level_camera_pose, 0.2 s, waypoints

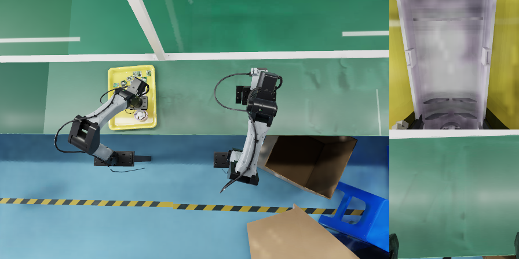R 170 956 264, 2 88 48, 100 -1 -3, 98. L -352 1239 280, 1 100 8, 100 0 -2, 40. Camera 1258, -6 99 12, 100 6 0
R543739316502588548600499497098 L412810320501600508600500498040

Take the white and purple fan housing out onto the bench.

L411800320499600508600501499000
